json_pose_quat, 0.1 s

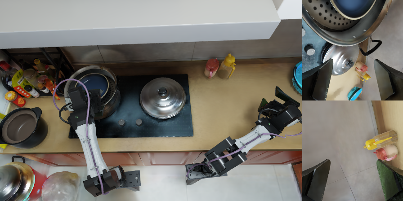R 270 -556 290, 78 -54 -31, -14 32 -94, 86. L 344 260 312, 70 2 -71, 71 -10 69, 74. Camera -127 23 1152, 46 0 -89, -11 -99 -5
{"right": {"position": [0.270, -0.556, 0.290], "rotation": [0.322, -0.308, 0.747, -0.493], "gripper": 0.086}, "left": {"position": [0.344, 0.260, 0.312], "rotation": [0.245, 0.685, 0.623, 0.288], "gripper": 0.074}}

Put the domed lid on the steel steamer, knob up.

{"right": {"rotation": [0.322, -0.307, 0.748, -0.492], "gripper": 0.087}, "left": {"position": [0.348, 0.228, 0.328], "rotation": [0.245, 0.722, 0.524, 0.380], "gripper": 0.075}}
